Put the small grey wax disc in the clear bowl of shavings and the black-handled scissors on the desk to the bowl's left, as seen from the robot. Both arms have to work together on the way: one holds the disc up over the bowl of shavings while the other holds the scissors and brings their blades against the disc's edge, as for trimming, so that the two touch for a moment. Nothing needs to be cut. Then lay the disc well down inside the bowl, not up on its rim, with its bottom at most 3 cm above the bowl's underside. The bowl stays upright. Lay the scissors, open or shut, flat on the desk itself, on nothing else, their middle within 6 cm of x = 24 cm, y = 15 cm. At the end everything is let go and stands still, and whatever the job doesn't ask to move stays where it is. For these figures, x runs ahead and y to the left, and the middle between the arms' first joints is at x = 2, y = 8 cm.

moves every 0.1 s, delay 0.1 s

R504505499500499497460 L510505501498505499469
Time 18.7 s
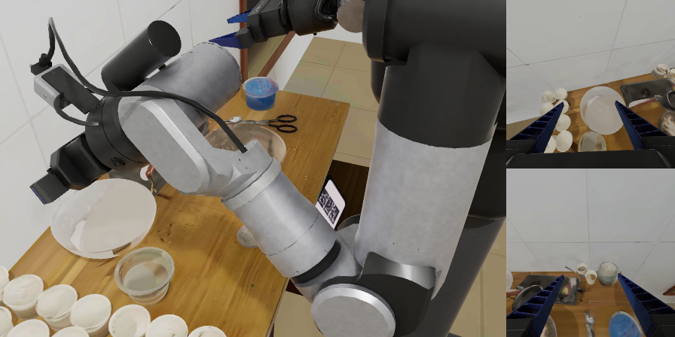C541 R486609482409529529530500595104e612599446 L439613377433562541553501585103e532605325

R508510498499499495460 L520511503496509498469
R513515497499498492460 L528515503495512498482e506493465
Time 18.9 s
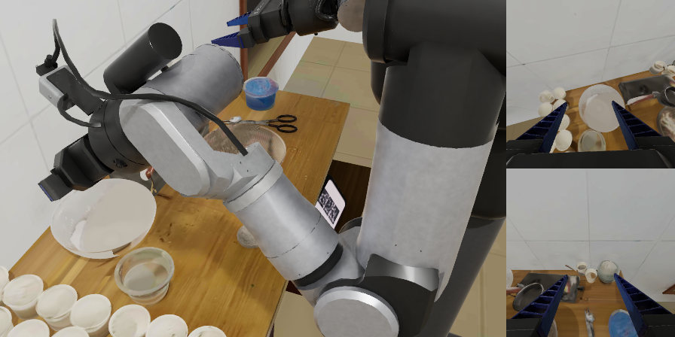C541 R487611482409531528529500596080e613599447 L442614377435563543557502582083e533605323

R516518497498497490462 L532516504495514498500e505491459
R512513499499498493475 L523513501495511499500
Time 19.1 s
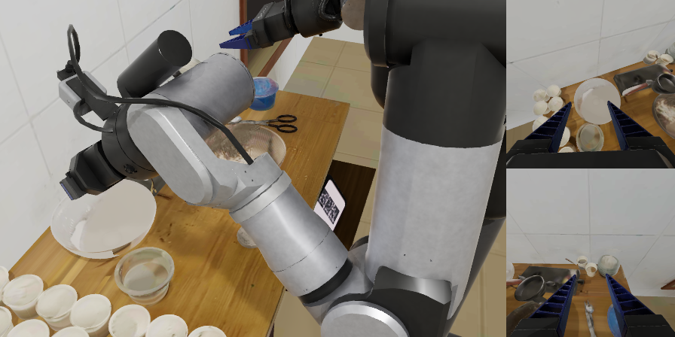C541 R491615480412540525527499596043e615597449 L450619378442566548566504575073e535603315

R512513499499498493490 L523512503496511498500
R515518496498498491500 L529515505495513498500
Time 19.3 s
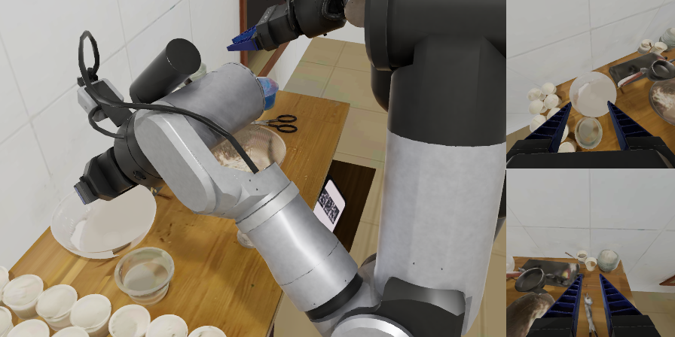C541 R492617480413542524526499597034e616596451 L453620379445568549570505571073e536602311

R512513498499499493500 L522512503496510499500
R512513497499498493500e504494512 L523511503496511498500e501493483
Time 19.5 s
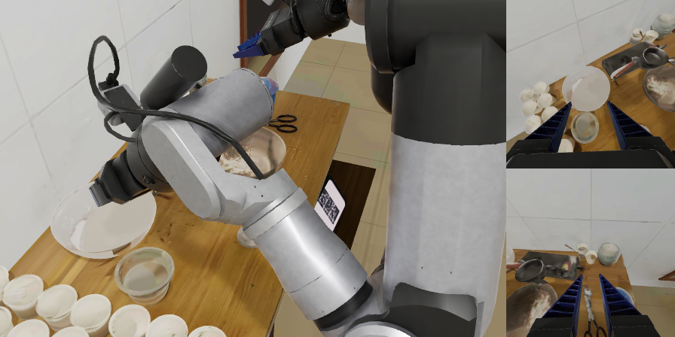C541 R495621480415548522525498597033e617595453 L459623379451570551576507564073e537601308

R514517496499497490500e504492516 L528514504495514498500e501492481
R511514497499498492500 L522511503496510498500
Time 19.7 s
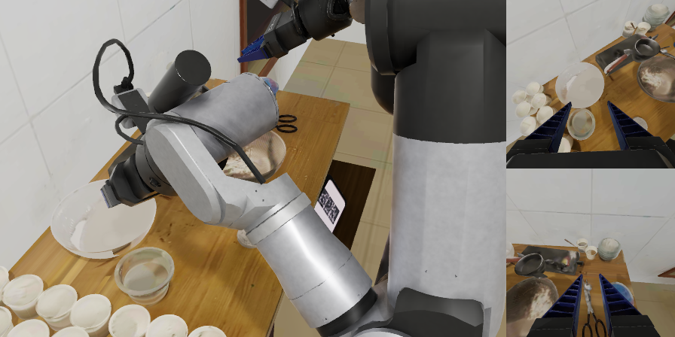C541 R498624479418553521523498597033e618594455 L464626380456573553582507557073e537600305

R510512496499498493500 L523512503496510498500
R514517496498497491500 L529515504495514498500
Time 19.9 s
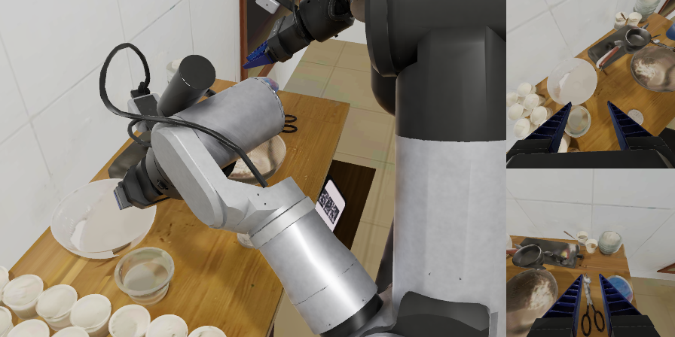C541 R500627479421558519522497598033e618593457 L468628381461575554586508551073e538599303

R511513497498497493500 L523512503496510498500
R511513498499498493500 L522511503496510498500
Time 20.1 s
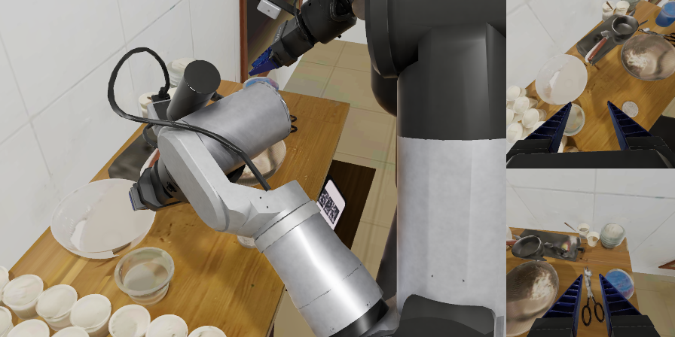C541 R504631477425564516519498598033e619592460 L475632382468578555591508541073e538598301

R514517498499498491500 L529515503495514498500
R511514497499498493500 L523512502496511498500
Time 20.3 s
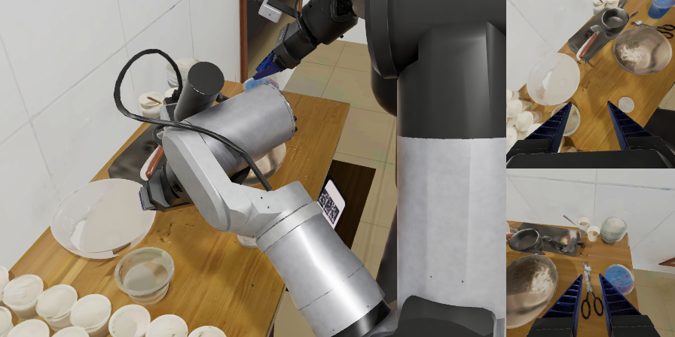C541 R506633477428567515518498598033e619591461 L479634382473579555594508535073e538597300

R511514497499497492500 L523512503496510498500
R514518496498497490500 L528516503495513498500
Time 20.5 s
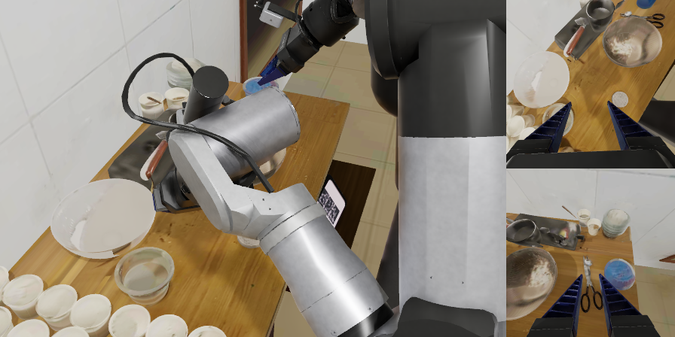C541 R508636477431571513516498599033e619590462 L484636383478581554596508527073e538597298

R510514498499498493500 L523513502496511498500
R508516497499498492500 L522515503495511497500
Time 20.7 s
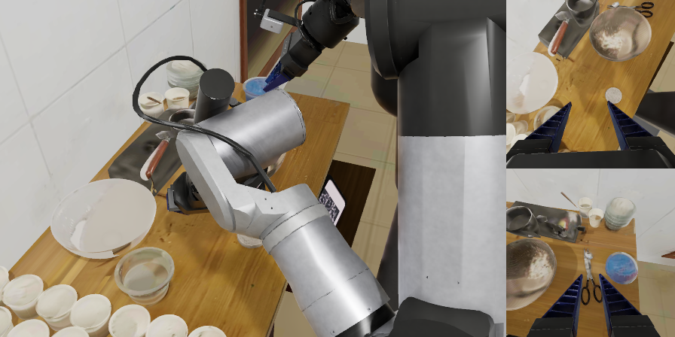C541 R511639476436576511515498599033e618590464 L489639383484583554598507518073e538596298

R508522497499497490500 L526520506494514497500
R505515498499497493500 L519515505496510498500
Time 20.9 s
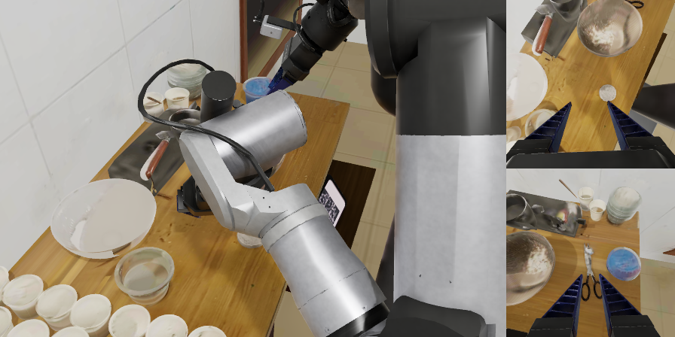C541 R512643475440580509513498599033e616590466 L494643384490585552599506509073e537596298

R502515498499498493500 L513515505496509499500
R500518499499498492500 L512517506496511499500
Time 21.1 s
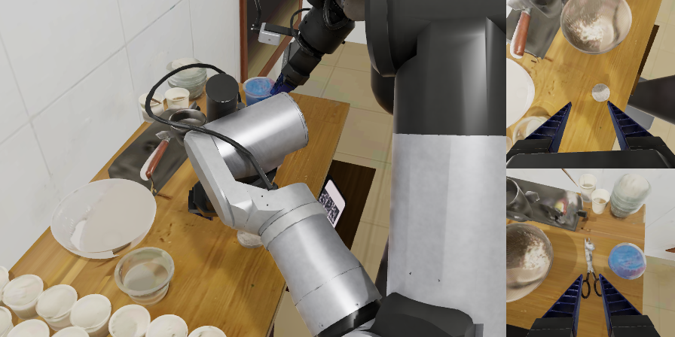C541 R514647475446584507511498599033e613590468 L498646386496587549600505500073e535597299

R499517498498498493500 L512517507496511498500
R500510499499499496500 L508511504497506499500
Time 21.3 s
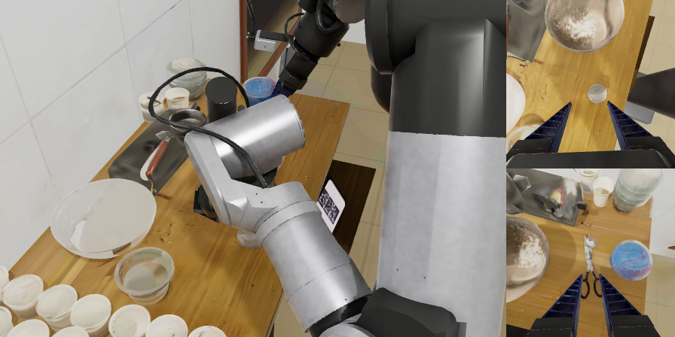C541 R513651475450586506509499600033e610591469 L501650387501588547600503492073e533597301

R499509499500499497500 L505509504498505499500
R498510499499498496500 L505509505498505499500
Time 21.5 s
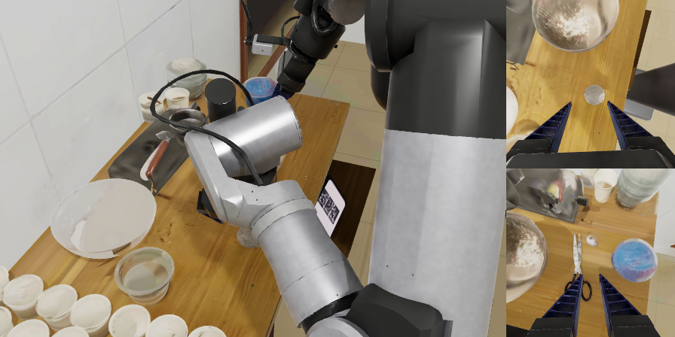C541 R513652475451587505509499600033e609591469 L501651388502589546599503489073e531598302

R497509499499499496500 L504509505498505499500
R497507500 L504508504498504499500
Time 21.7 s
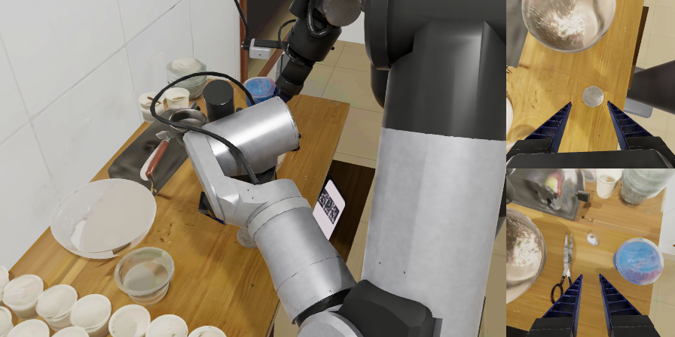C541 R513654475454589504508499600033e607592470 L502654389505590544599502485073e530598303

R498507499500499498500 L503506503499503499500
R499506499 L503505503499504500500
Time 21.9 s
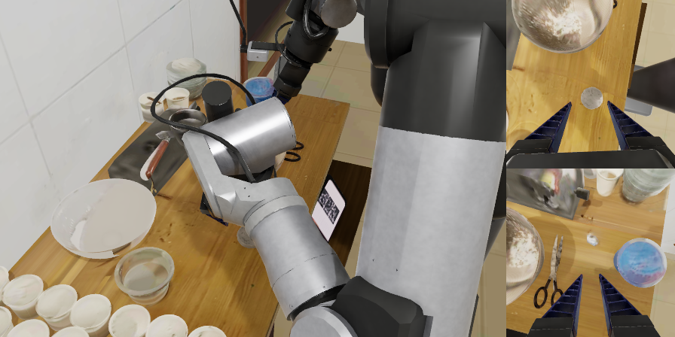C541 R512655475455589504508499600033e605592470 L503655389507590543599501483073e529598304

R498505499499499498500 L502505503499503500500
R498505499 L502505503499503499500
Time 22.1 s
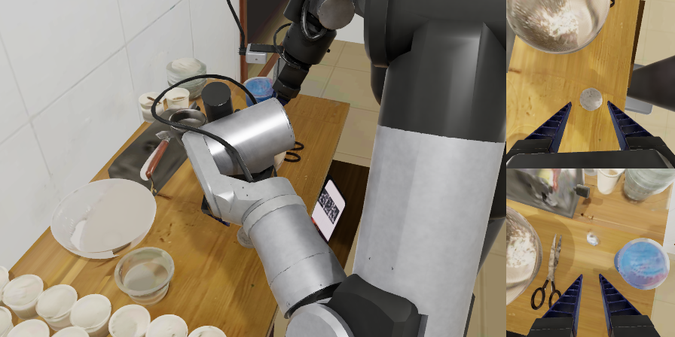C541 R512656475456590504507499600033e605592470 L504656390507590542598501481073e528599305

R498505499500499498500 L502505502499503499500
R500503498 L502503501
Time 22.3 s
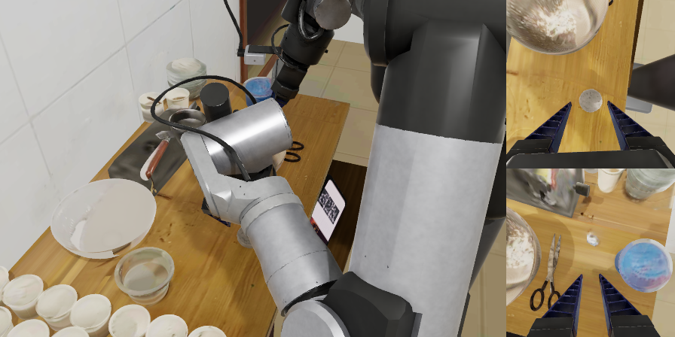C541 R512657475458590503507500600033e603592471 L504657390509591541598500479073e528599306

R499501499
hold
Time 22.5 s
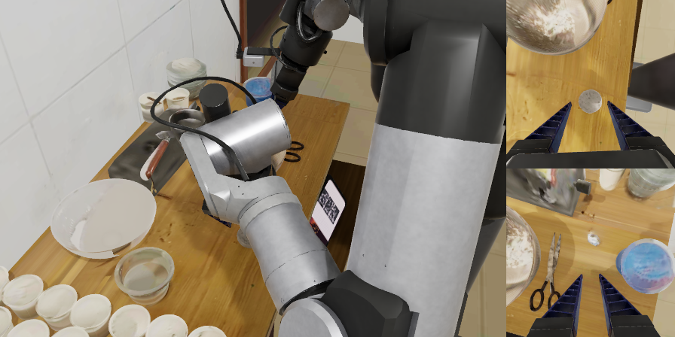C541 R512657475458591503506500600033e603593471 L504657390509591541598500478073e527599306

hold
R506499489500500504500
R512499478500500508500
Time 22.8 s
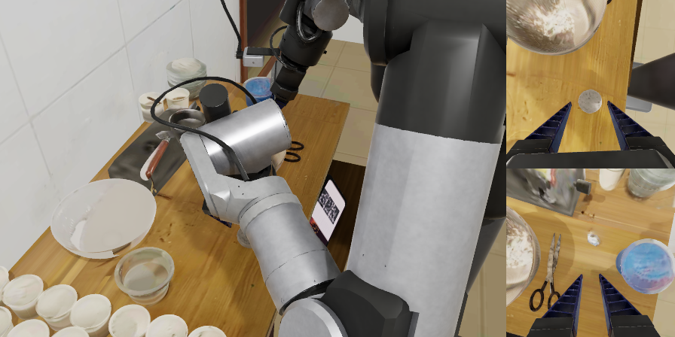C541 R512657474455589504507499600033e606593469 L504657390509591541598500478073e527599306

R517501468499500510500
R515500468500500510500
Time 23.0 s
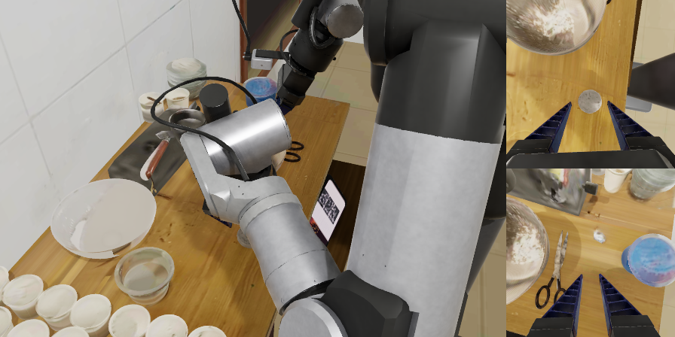C541 R514657469451587504506499600033e611593466 L504657390509591541598500478073e527599306

R514500471500500508500
R510500479499500506500
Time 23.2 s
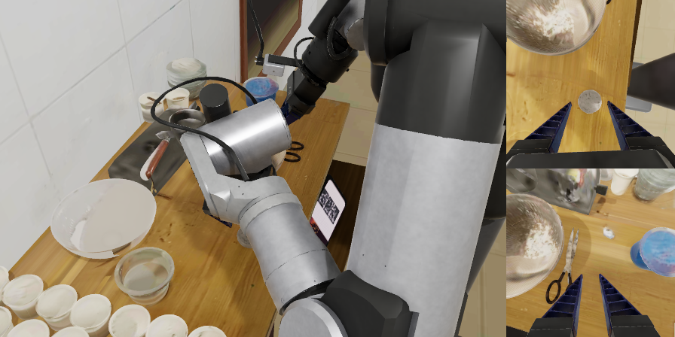C541 R517657464444583504507499600033e618592460 L504657390510591541598500478073e527599306

R504501483499500504500
R500502485500500503500
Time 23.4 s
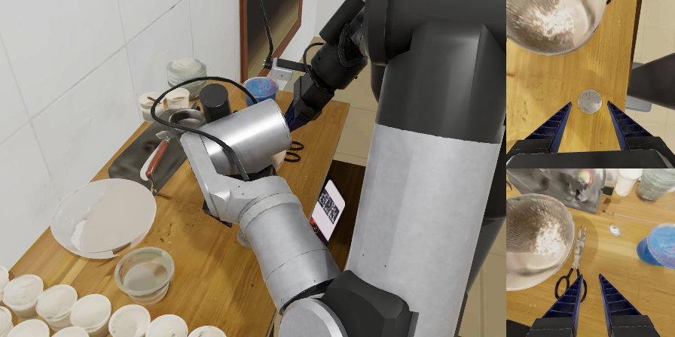C541 R519657459441580504507499600033e622591455 L504657390510591541598500478073e527599306

R499502485
R500502489500500502500
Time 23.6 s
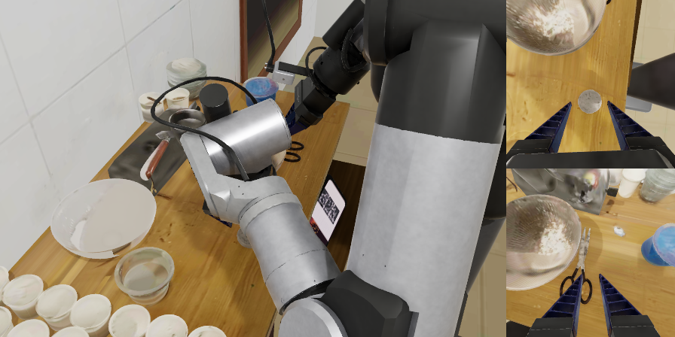C541 R518658457440580504507500600033e623592453 L504657390510591541598500478073e527599306

R500501491
R501502491499500502500
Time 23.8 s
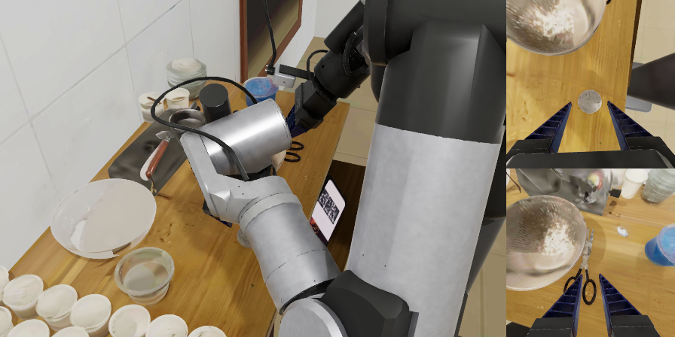C541 R518658455438579505507499600033e624592451 L504657390510591541598500478073e527599306

R499501491
R501502492500500501500
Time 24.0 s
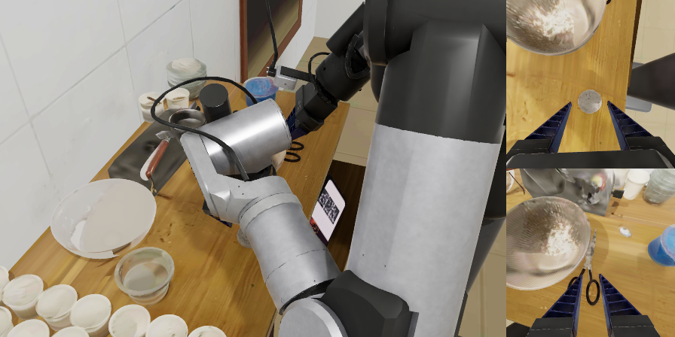C541 R518658453437578504507500600033e624592450 L504657390510591541598500478073e527599306

R501501493
R501501496
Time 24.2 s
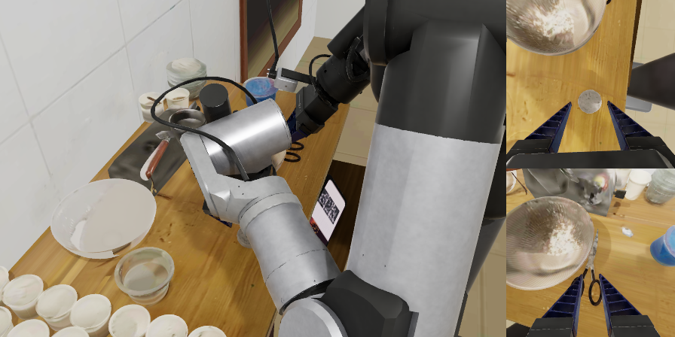C541 R518658452437577504507500600033e625592448 L504657390510591541598500478073e527599306

hold
hold
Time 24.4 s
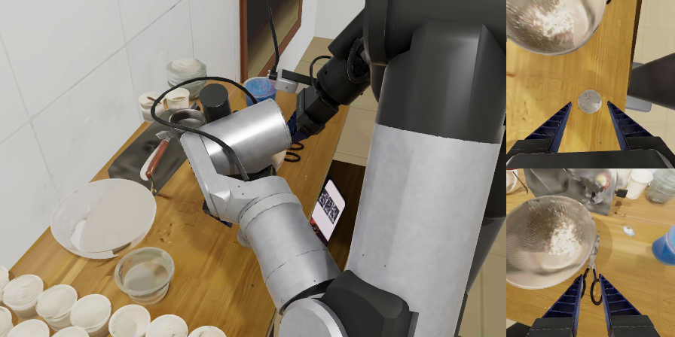C541 R518658451437577504507500600033e625592448 L504657390510591541598500478073e527599306

hold
R498502499 L499502500
R497504499 L499505500
R496504500 L499506500
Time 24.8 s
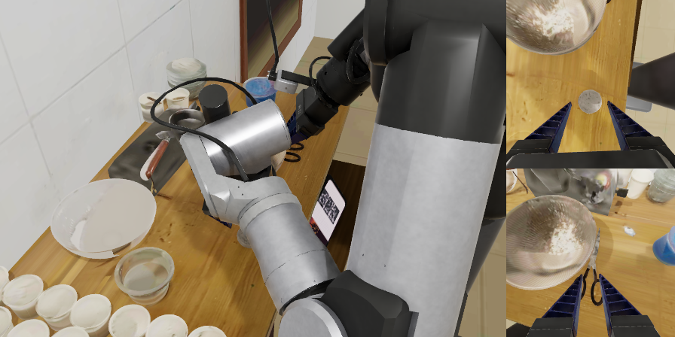C541 R517659451437577504507500600033e624592448 L504658390510591541598500478073e527599306

R495503500 L499505500
R495503500 L499506499
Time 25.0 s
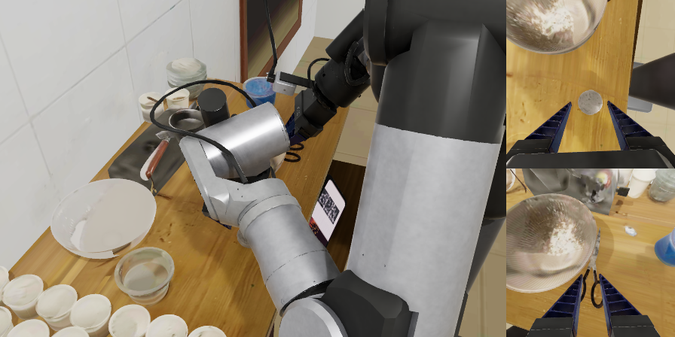C541 R517660451437577504507500600033e624593448 L504659390510591541598500478073e527599306

R495504501 L499505500
R495504501 L500505499
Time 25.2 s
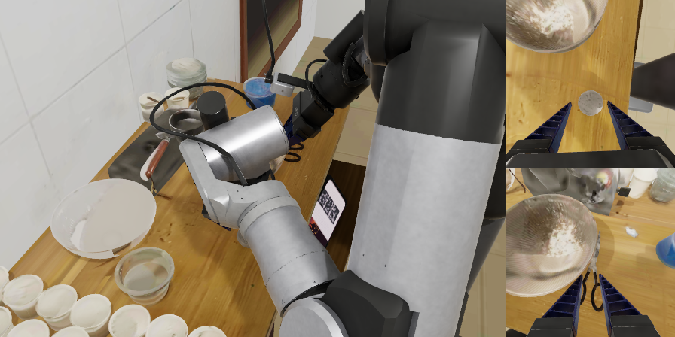C541 R516660451437577504507500600033e623593448 L504660390510591541598500478073e528599306

R495504500 L499504500
R496504500500501501500 L499504499
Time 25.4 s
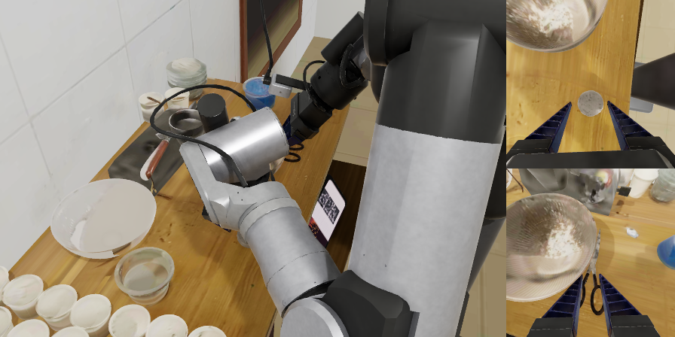C541 R515661452437577504507500600033e622594448 L504661390510591541598499478073e528599306

R497504500 L499502499
R500504499
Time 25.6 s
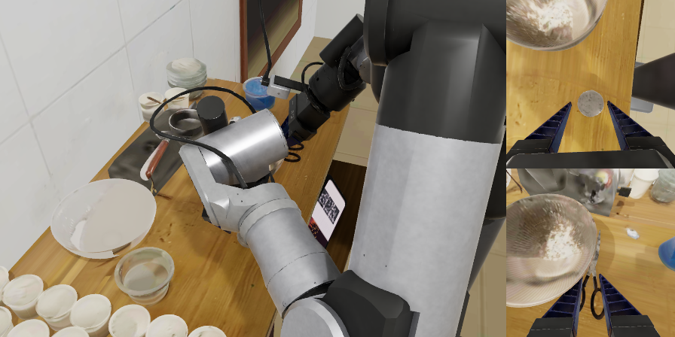C541 R514662452436577505507500600033e621594447 L504661390510591541598499478073e528599306

R500504500
R500505500
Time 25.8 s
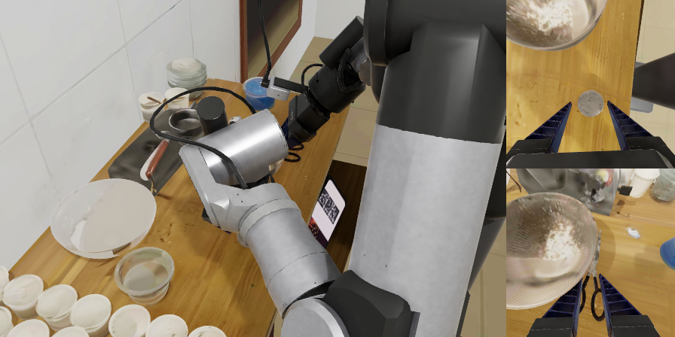C541 R514662452436576505508500600033e621595447 L504661390510591541598499478073e528599306

R501506500
R503507500
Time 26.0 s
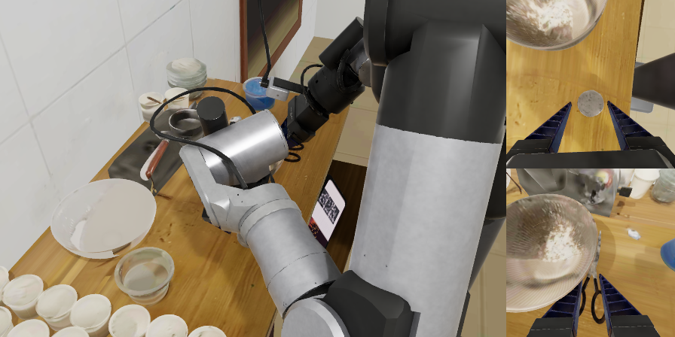C541 R513662452435576505508500600033e621595447 L504661390510591541598499478073e528599306

R500500500500500500500
R500500500
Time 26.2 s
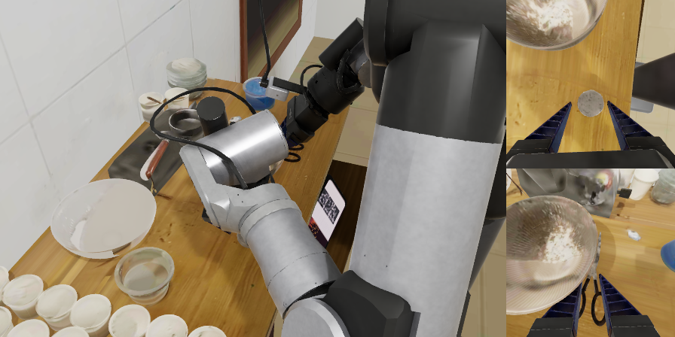C541 R513662452435575505508500600033e621595447 L504661390510591541598500478073e528599306

hold
hold
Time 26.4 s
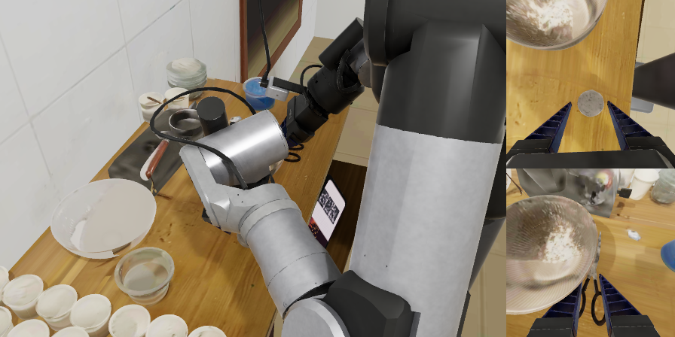C541 R513662452435576505508500600033e621595447 L504661390510591541598500478073e528599306

hold
R500500500500500500467 L500500500500500500460
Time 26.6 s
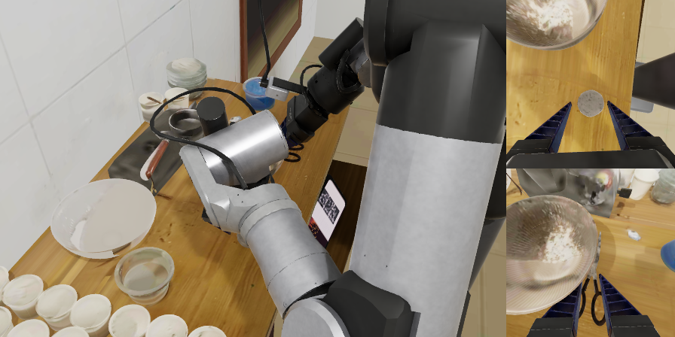C541 R513662452435576505508500600033e621595447 L504661390510591541598500478073e528599306

R500500500500500500467 L500500500500500500460
R501500500500500500481 L500500500500500500460
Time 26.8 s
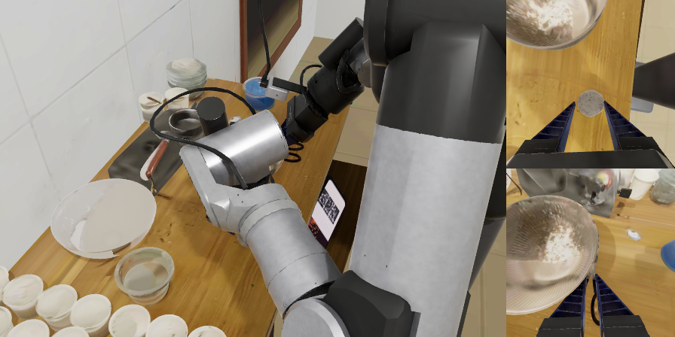C541 R513662452435576505508500600017e621595447 L504661390510591541598500478055e528599306

R501500500500500500485 L500500500500500500460
R503492509499499500485 L500488502501500500460
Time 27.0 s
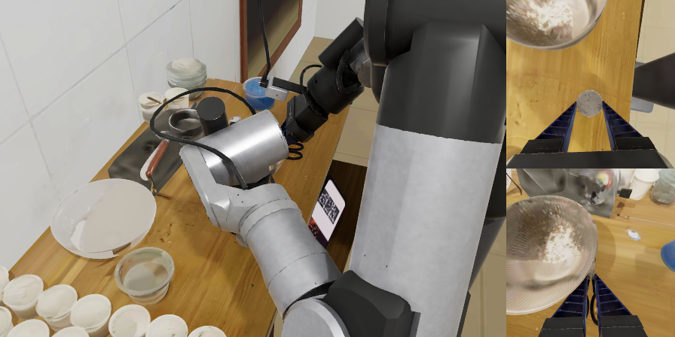C541 R513662452435576505508500600015e621595447 L504661390510591541598500478051e528599306

R505483518499499501485 L500476503502500500460
R505468527499497503490 L498463513506500499490
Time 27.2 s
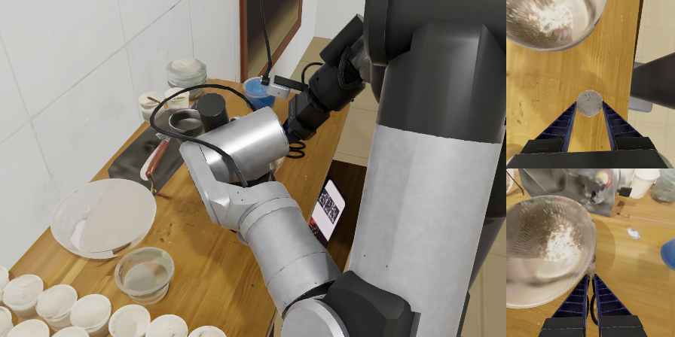C541 R514661453435576503507502600015e622593450 L504658390510590542598499478051e528599306

R506459525496494503490 L497457521510500498490
R501455516495490505490 L495460531513500498490
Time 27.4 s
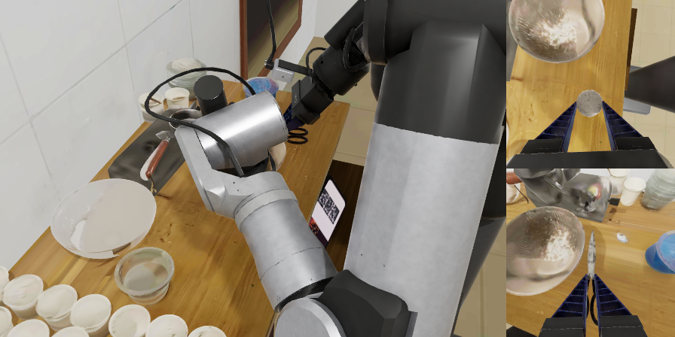C541 R515654458434575499504505600015e624589458 L504651393511588546597499478051e526599306

R496455504493488506490 L495466537514500497490
R496466498493489505490 L495477538513499498490
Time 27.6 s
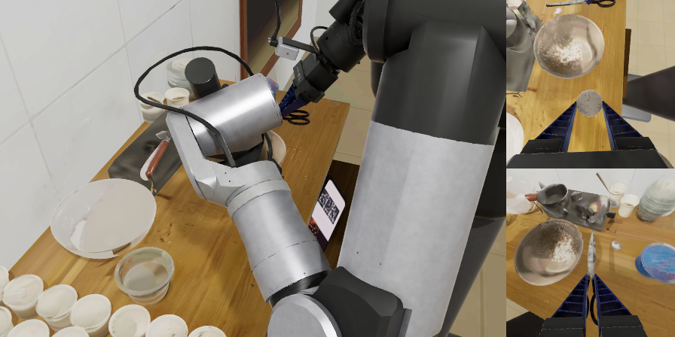C541 R516645459432572489495510599015e626581468 L503643400513583555597499478051e525599308

R494476497495490505490 L495487536511499498490
R495483496495491504490 L497492532509500498490
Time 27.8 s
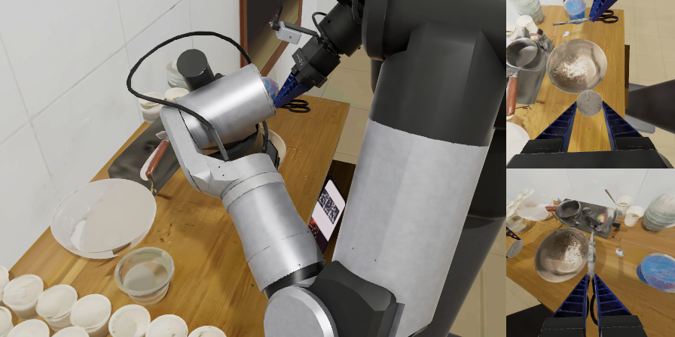C541 R515639458430569480487515598015e626575476 L502639408514577562598500478051e524600312

R495485495495492504490 L497492532510500498490
R495487494495492505490 L498492532510500497490
